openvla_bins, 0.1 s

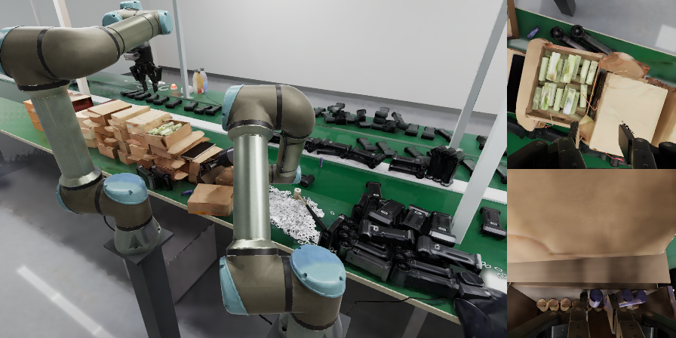R -206 -17 1310, -74 22 64, -52 42 -74, 23. L -439 -342 1246, 3 83 56, -96 -13 24, 44. Camera 710, 0 -87 -49

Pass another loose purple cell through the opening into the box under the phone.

138 126 121 128 128 128 65 128 128 128 128 128 128 128
